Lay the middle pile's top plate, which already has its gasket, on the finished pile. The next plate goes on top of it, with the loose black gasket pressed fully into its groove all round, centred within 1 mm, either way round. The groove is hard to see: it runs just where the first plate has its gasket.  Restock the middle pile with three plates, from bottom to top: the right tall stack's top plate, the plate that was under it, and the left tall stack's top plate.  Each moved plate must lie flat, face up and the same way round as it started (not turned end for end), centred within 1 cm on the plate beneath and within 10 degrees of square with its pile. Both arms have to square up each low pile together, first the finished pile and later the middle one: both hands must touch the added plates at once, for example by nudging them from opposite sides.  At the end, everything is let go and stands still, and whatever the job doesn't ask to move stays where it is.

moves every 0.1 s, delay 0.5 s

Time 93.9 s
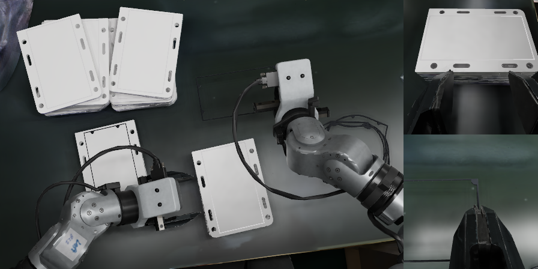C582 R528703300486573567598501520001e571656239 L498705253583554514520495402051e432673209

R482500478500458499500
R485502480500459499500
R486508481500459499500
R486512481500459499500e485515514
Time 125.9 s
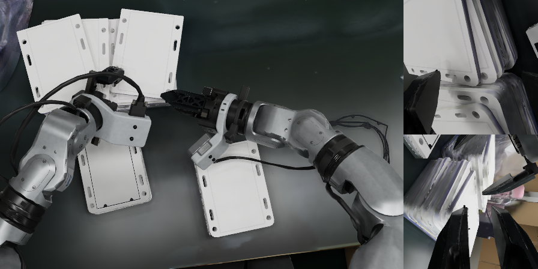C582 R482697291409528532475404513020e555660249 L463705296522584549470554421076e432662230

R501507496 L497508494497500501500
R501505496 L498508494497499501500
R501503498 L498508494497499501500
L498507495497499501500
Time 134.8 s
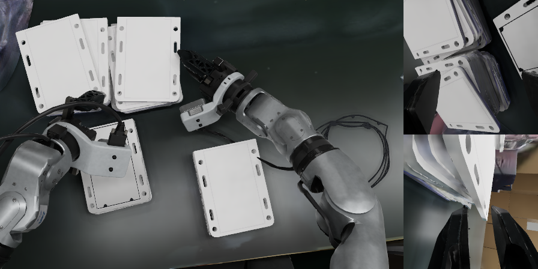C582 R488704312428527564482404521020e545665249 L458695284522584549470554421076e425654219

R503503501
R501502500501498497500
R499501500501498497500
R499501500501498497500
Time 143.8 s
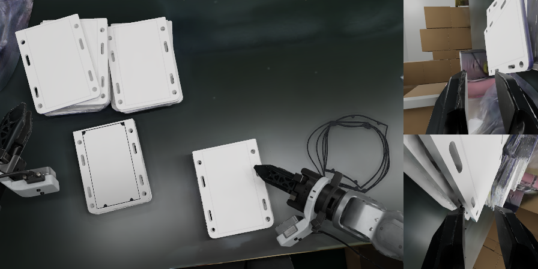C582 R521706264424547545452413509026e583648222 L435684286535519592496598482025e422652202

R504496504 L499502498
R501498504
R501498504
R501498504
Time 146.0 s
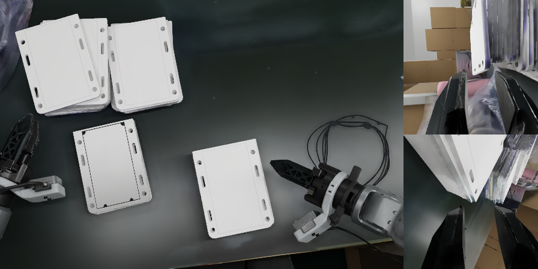C582 R527704266424547545452413510026e583644222 L434696285536512593498599488025e425662205

L506504509
L506504507
L504504504
L504503502
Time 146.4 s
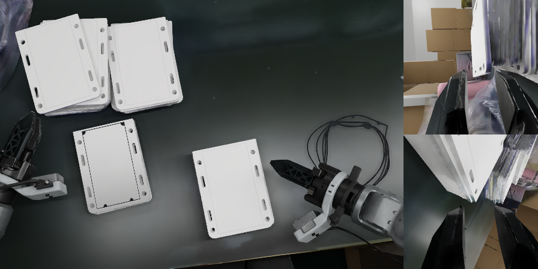C582 R527704266424547545452413510026e583644222 L435695286536512592498599488025e425662206

L503503500
L504502500
L504502500
L504502500
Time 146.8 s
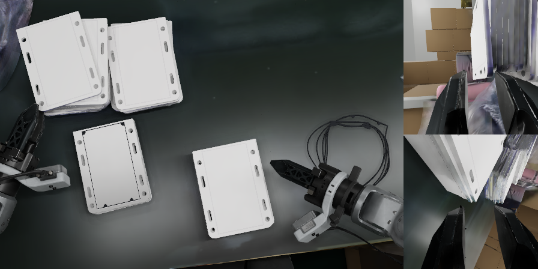C582 R527704266424547545452413510026e583644222 L436696289536512592498599488025e426664208

L503502500
L502501500
hold
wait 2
L500499501
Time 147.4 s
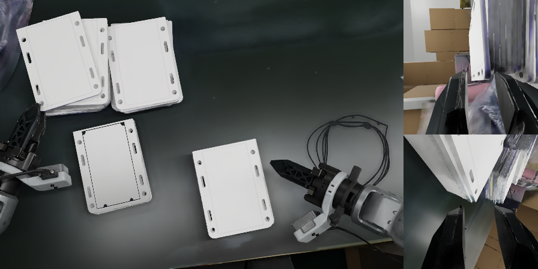C582 R527704266424547545452413510026e583644222 L436696289536513592498599487025e426664208

L501499502
L500500502500500500475
L500500501500500500475
L499501500500499500489
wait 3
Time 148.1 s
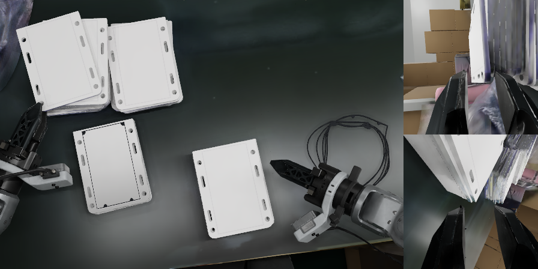C582 R527704266424547545452413510026e583644222 L437696290537513592498599487018e426664208

R496492501500500502500 L500499499502500499496
R491484502501500504500 L500498499504500498496
R475469506501499509500 L499496497506501497496
R462458509502498513500 L500495495507502497496
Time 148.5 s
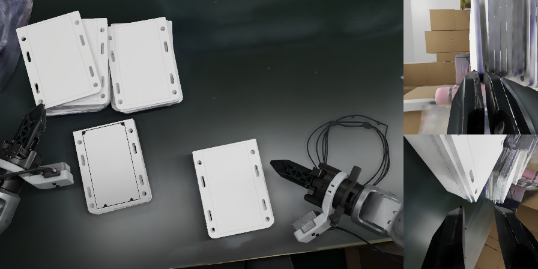C582 R527704266424547545452413510026e583644222 L437696290537513592498599487005e426664208

R447459513502497515505 L502495488505504498496
R437465514501497517505 L503496482502507499496
R433477517501498516506 L504497478501508500496
R433486519502499515500 L505496479501509499496
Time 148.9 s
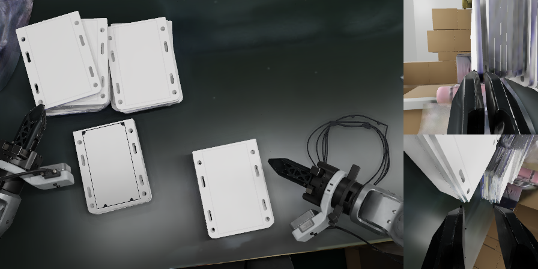C582 R525701267423544545455411510026e583644223 L437696290536510593499599490005e427665208

R434500521502499514500e456552527 L505497484501507499496
R437512522503500513500e447548524 L503497489501505500496
R443523523503500511500 L501499494
R448530522504500509500 L501499497
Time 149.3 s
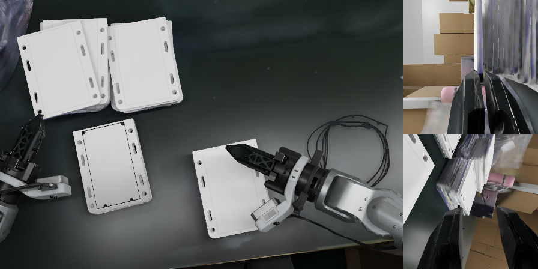C582 R508689270415531543469405507030e581648227 L437696286540506592500600494005e426665207

R464530516503500504500 L501499499
R477526510
R491514504
R495504500
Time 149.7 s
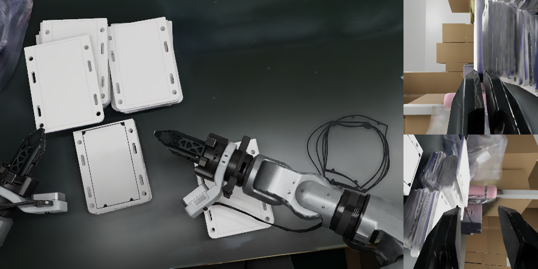C582 R478687275409509540493401507034e564667237 L438695280547505588500600495005e425662205

R496498497
R496497497
R496497498
R496496497
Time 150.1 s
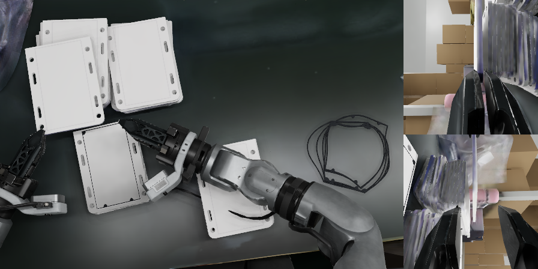C582 R465696281409503542499400505034e548673241 L438695280547504588500600495005e425662205

R497497497
R497498498
R498498499
R499499499
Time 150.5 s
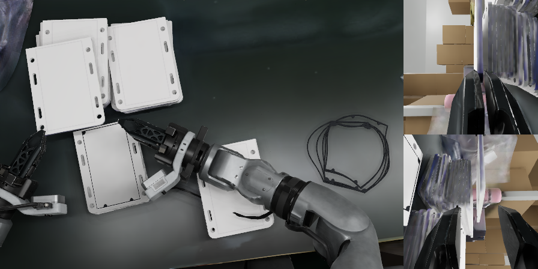C582 R465697281409504542498400505034e546673241 L438695279548504588500600495005e425662205

hold
hold
R497499502
R494497503
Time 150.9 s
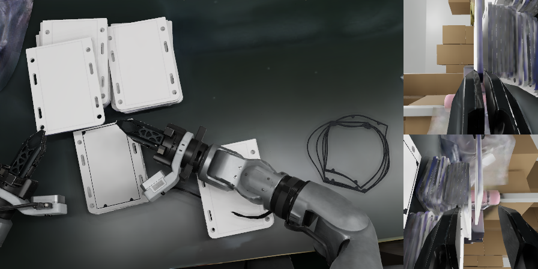C582 R465696281409503541498400504034e546673241 L438695279548504588500600495005e425662205

R491498506
R490501507
R488502508
R489503510
R491502509
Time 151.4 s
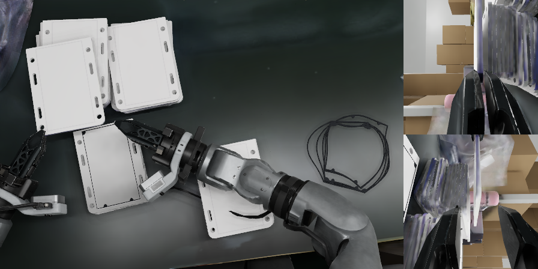C582 R464696280409502540499400503034e545673241 L438695279548504588500600495005e425662205

R492502508
R495502507
R496501504
R500501504
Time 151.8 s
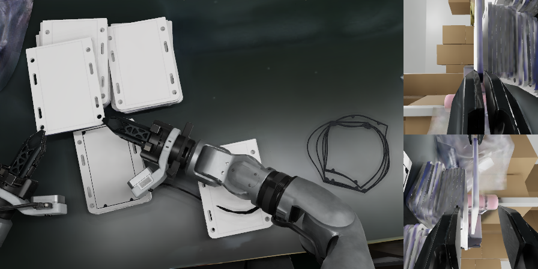C582 R459695282408502540498400502034e541673243 L438695279548504588500600495005e425662205

R500500502
R500500502499501501467
R500499501499500501467
R500500502499501501480
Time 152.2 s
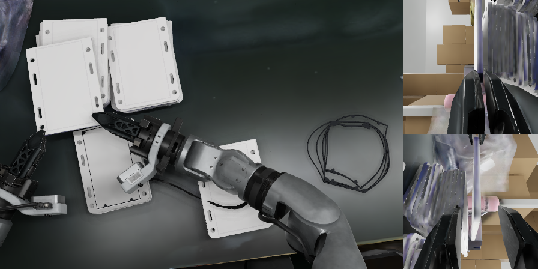C582 R456695283408503540498400502034e537672244 L438695279548504588500600495005e425662205

hold
hold
hold
hold
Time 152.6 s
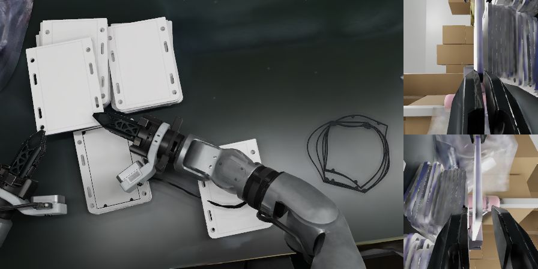C582 R455696284408503540498400502013e536672244 L439695279548504588500600495005e425662205

hold
hold
hold
L500500500500500500526
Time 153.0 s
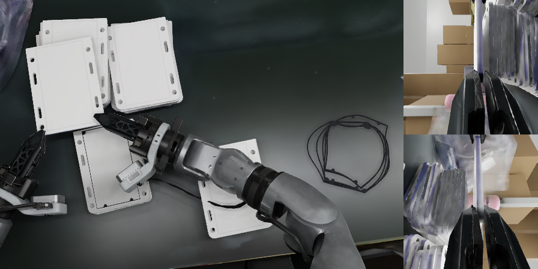C582 R455696284408502540499400503006e536672244 L439695280548504588500600495005e425662205

L500500500500500500526
L500500500500500499519
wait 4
L498501497
L497500494
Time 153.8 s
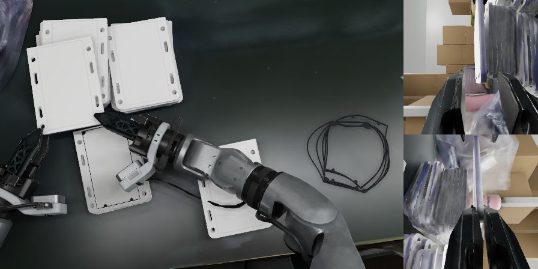C582 R455696284409503541498400503005e536672244 L439695280548504588500600495029e425662205

L492501486
L488500479
R507497495500499499496 L485498475
R513495491499499498496 L484498474
R527491478498499498496 L491495478499500500500
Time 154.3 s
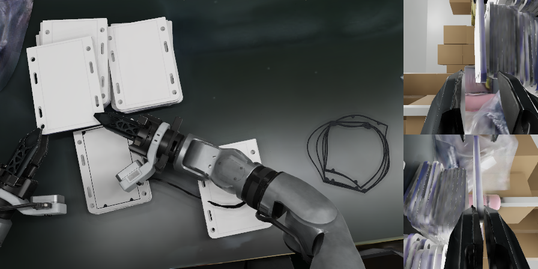C582 R455696284409503541499400503005e536672244 L438694280548504588500600496030e425662205

R539488470499499498496 L497492483496500500500
R548485462500499498496 L505490487485500495507
R549486461500498498496 L508490489476499492507
R549487458500498499496 L513494489468499487508
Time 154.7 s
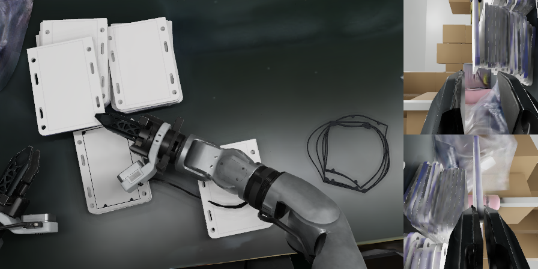C582 R457695284409503540498400504005e539672243 L435695271548504588501600495030e424659201

R551490460501498498496 L515494492465499486505
R549492458501498500496 L516497492463498485506
R549494458501497500496 L516500490462497485500
R550500458500497499496 L515502489462496485506
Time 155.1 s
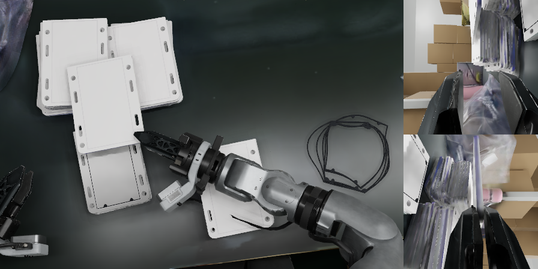C582 R474694275409509541493401508005e558671237 L433694264548515586502598482034e422650199

R553504460500498498496 L514502489462496485500
R551511461499498498496e514470473 L512501490462497486505
R548516462498498498496e508478477 L510502491462497487500
R537518472499498497496 L507500494464497488500
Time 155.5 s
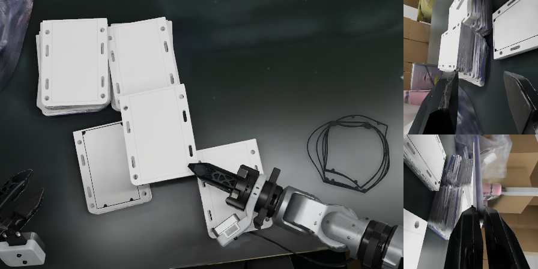C582 R495693262410513541490401509005e575663226 L439693259553543573514580442042e422634206

R527516481499498496496 L505498495466495488500
R514511488499498497496 L502500496473496491500
R509510490497499497496 L501500498480497494500
R505508491497499497496 L499500499490498497500e496502494
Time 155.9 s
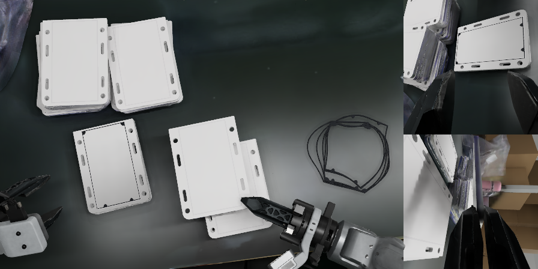C582 R512694251410514541489401509005e583651217 L445694254560561551525546415048e426627216

R504507492497500497496 L497500500495499500500e496501494
R504507492497500497496 L497501499
R504507493497500498496 L497503497
R502505495 L498502498
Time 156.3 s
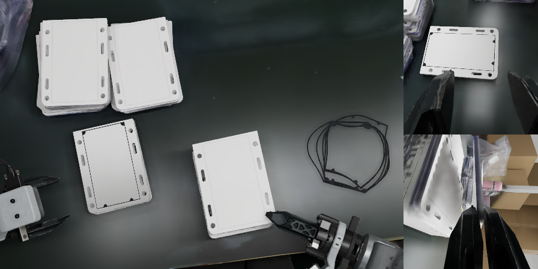C582 R522697246409514540488401507005e584649213 L449694251571566524531502405050e428626219

R502503496 L497502498
R501502497 L497502498
L498502499
L498501499
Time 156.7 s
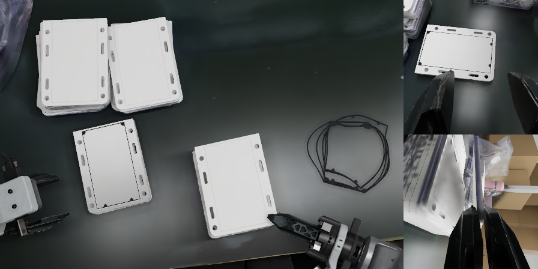C582 R522698245410515540487401508005e584648213 L449693252572566522533496406050e427626218

hold
hold
hold
hold
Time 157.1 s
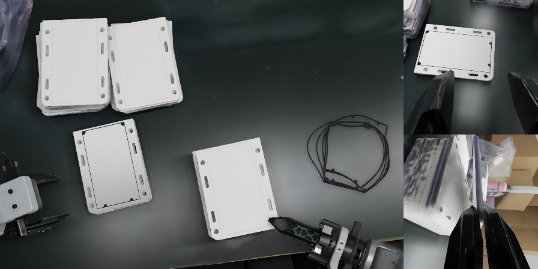C582 R523699244410517539486402510005e585648213 L449693252572566521532495405050e427626218

R498498502
R496497503
R496500502
R498503502 Le494504489
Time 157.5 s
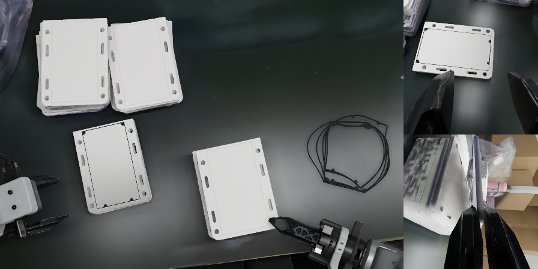C582 R523699244410517539486402510005e585648213 L448694251571567521532495406050e427626218

R499505502 Le493505486
R500506502
R498502501499499496517 L507495494
R497498502497499492517 L512487491501501499500
R496501502494500486513 L531479482500502499500e509473487
R496505504492501482500 L546479473497502498500e505477468
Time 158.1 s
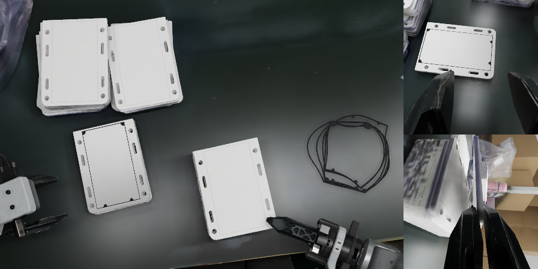C582 R522700244410517539486402510005e584649213 L448693252571566522533496406050e427626216

R498507504491501480500 L563488473496503499500
R500507502491501480500 L569508469489503501500
R505504500494501488500 L572520483492505503500
R509500497497501495500 L575521499498507502500
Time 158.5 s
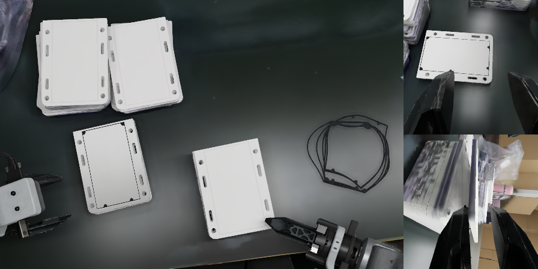C582 R522702243410525537478403512020e585647213 L451689251571567521530499405050e427623214

R513499496 L563530514503507503500
R514499495 L547542522506507510500
R509500499496503500500 L527547516502505511500
R505501501492505500500 L508542512500501510500
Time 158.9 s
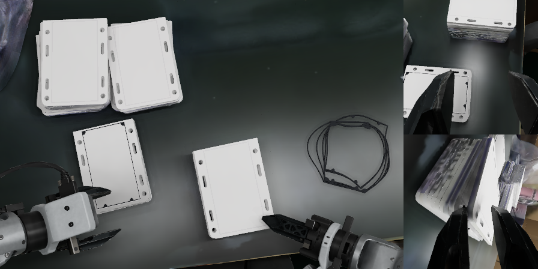C582 R523705243419549534456413521021e585642214 L473685246574565517528494404050e428622208

R501500507481511500495 L503519509502501505500
R500499512473515500495 L505504507504502502500
R498497517466518502491 L505495505505502500500
R497497518463519503494 L506493505505503499500
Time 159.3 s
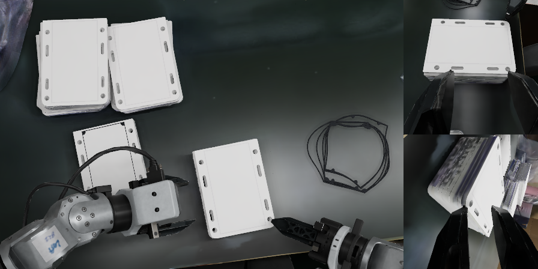C582 R527704242421551533454414522021e585638214 L497694250578562511520493402050e425657217

R498497521462520502494 L507492505504502499500
R497496523463521503500 L506492505504502499500
R497496523463521503500 L504494504503502500500
R498496523462522502500 L503495503503501499500
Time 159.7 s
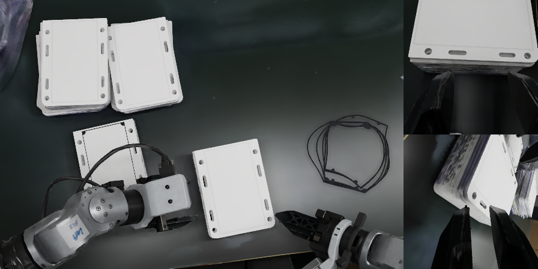C582 R528705244426560530456423546016e585637216 L497704251573568509521491403050e428662220

R500496521463521501494 L501497502
R500496517465520501494e495516514 L501498500
R500496512473516501500e496514510
R500495510482512501500
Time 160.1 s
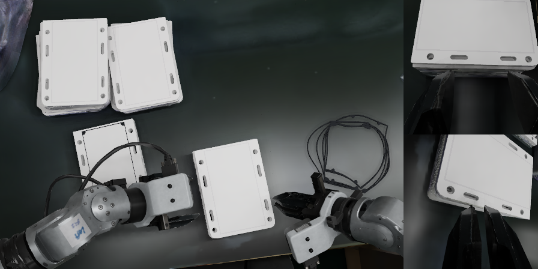C582 R526704250432571517471452583007e584639220 L498703252573567510520493402050e428663220

R501494508492506501500
R499494507498503502500
R499493506
R498493506
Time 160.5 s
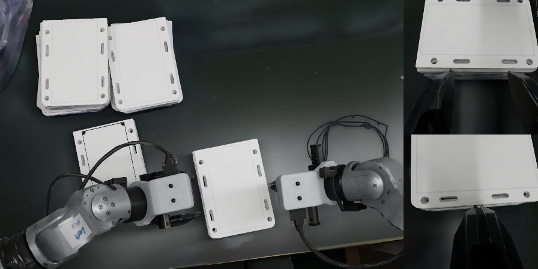C582 R525704256435576501492492599000e583643225 L498702252574567510519495402050e428663221

R497494505
R498494505
R498495504
R498496503
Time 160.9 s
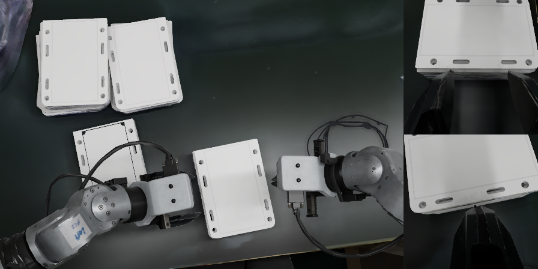C582 R526704257436577497500504600000e582645226 L498702252574566510519495402050e428663221

R499498502
hold
hold
hold
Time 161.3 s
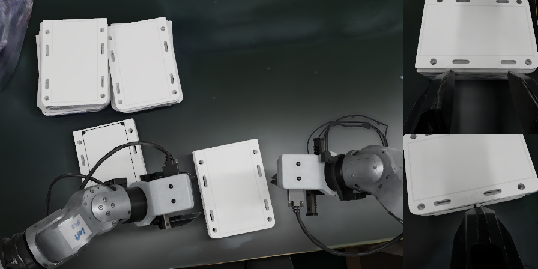C582 R525703258435576497500504600000e582645226 L498702252574566510519495402050e428663221

R501506499 L500507500
R501512499 L500513500
R502516499 L500517501
R503517499 L500517500
R503513498 L500513500
R502509498 L500509499
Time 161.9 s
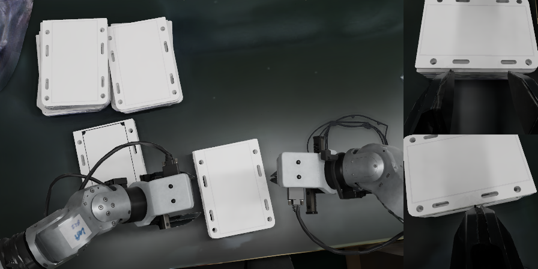C582 R525702258435576498500503600000e582645226 L498702252574566510519495402050e428663221

R500506498 L502505499
R497504497 L504503499
R496503497499499499500 L506502499
R494502496 L506502500
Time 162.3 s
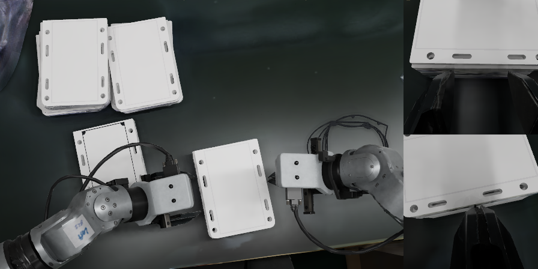C582 R524706258433575497500504600000e581648227 L498707253574566511519495402050e429665220

R494502496500498500500 L504501500
R495502496 L504501499500500499500
R495502496 L504501499
R495501496 L503501499
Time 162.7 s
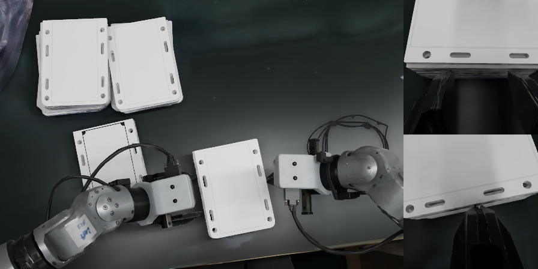C582 R524707258434575497501504600000e581649227 L498708253574566511519495402050e429665219

R496501496 L503501499
R496500496 L503501499
R496500496 L503501499
R496500496 L503501499
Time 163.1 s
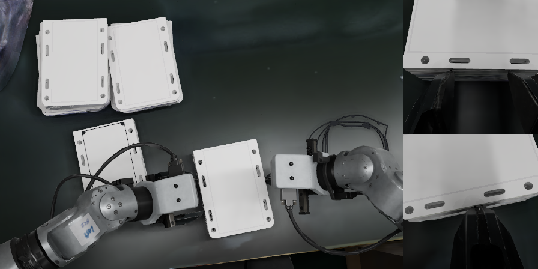C582 R523708258434575497501504600000e581650227 L499708253574566511519495402050e430666220

R496500496 L503501499
R496499496 L503501498
R496499496 L503501498
R499499497 L501501499500501501500
R501500498499499500500 L499501499499500501500
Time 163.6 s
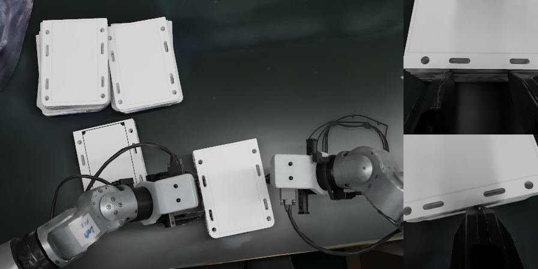C582 R523708258435576498501503600000e581650227 L500708253574566511519495402050e430666220

R503499498 L497501498
R505500499 L495501498
R506495500 L496495498
R508492502 L498489499
R507483501500501499514 L499482498
R506478501500501499506 L498477499
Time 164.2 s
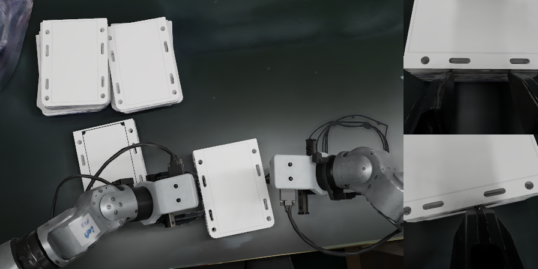C582 R523708258435576498501503600000e581650227 L500708253574566511519495402050e430666220

R518465501500501499533 L485466496
R529456501500501500530 L471458493
R527459501500501501534 L473462492
R520468502500501501518 L484468494500501497500
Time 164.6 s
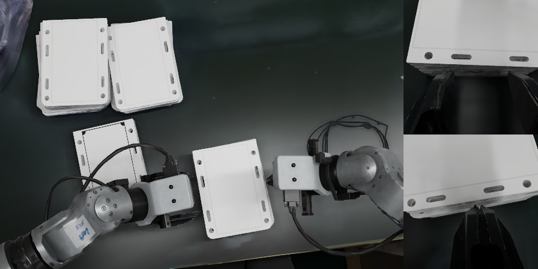C582 R524706257434575496499504600001e581647227 L497707253573567512520496402050e428664219

R511483503500502501508 L497480498501502496500
R507493503 L499490500e499498497
R504498502 L502496500
R505499503
